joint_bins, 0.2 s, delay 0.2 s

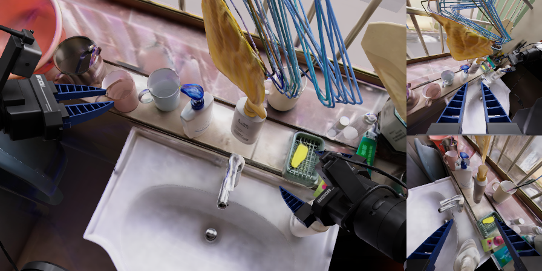R joints -97 -94 81 -127 70 -35 74, 385 -88 192, 35 63 -69, 91 -42 8, 99. L joints 26 77 73 -122 -52 -71 -91, 320 281 353, 63 -62 -47, -52 -78 34, 31. Camera 165 34 859, 31 13 -94, 39 -92 0

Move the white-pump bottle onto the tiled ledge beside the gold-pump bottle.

142 99 131 115 101 142 91 249 128 128 128 128 128 128 128 80
